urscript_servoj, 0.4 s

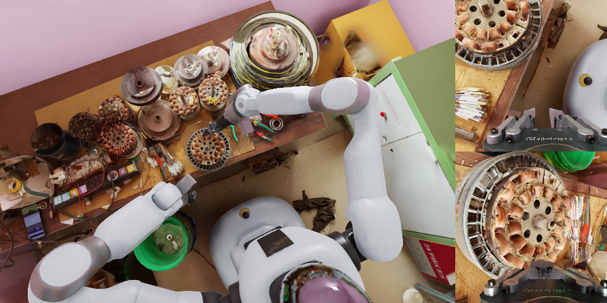R joints 27 70 -109 78 -17 24 4, 513 29 497, 6 65 -76, -2 76 65, 0. L joints -51 -48 126 -120 -84 29 3, 332 163 517, 5 -21 -98, -95 -30 2, 20. Camera 231 59 1735, 14 -7 -99, -44 -90 0
servoj([0.4723, 1.2245, -1.8938, 1.3597, -0.2957, 0.4275, 0.0654]) # right
rq_move(255) # right
servoj([-0.8845, -0.8357, 2.2061, -2.0970, -1.4683, 0.5038, 0.0611]) # left
rq_move(205) # left

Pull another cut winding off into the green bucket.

servoj([0.4683, 1.2263, -1.8995, 1.3600, -0.2956, 0.4223, 0.0571]) # right
servoj([-0.8864, -0.9793, 2.1173, -2.0532, -1.6729, 0.4494, 0.0010]) # left
rq_move(207) # left
